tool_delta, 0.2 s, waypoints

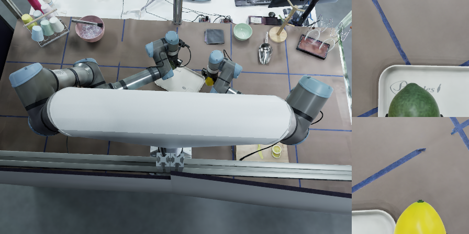R 246 1562 748, 3 100 0, 84 -2 -53, 60. L -8 1538 855, -1 100 0, 87 1 -50, 60. Camera 1628, 1 95 30, 100 -1 0

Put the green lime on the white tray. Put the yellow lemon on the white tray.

R414429479502499497485 L500500500500500500486
